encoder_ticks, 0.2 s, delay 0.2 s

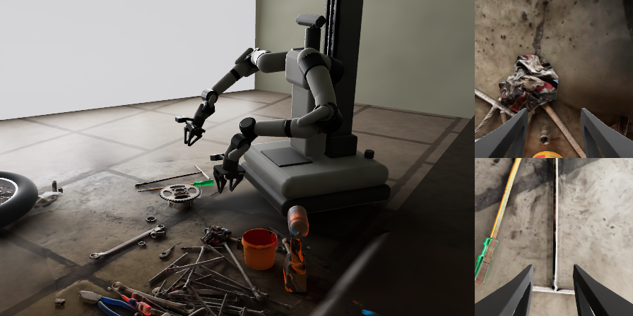R joints 5 91 -14 -114 74 28 1, 384 -420 175, 48 6 -88, 15 -99 2, 35. L joints -23 54 -49 -122 -13 57 -51, 403 147 170, 12 -16 -98, -97 -21 -8, 47. Camera 962 1672 887, -35 -87 -34, -93 37 0
2110,3078,1887,752,2891,2366,2060,35,1786,2665,1496,655,1900,2694,1468,47

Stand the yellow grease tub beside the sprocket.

2110,3078,1887,752,2891,2366,2060,36,1817,2895,1528,613,1931,2512,1478,43
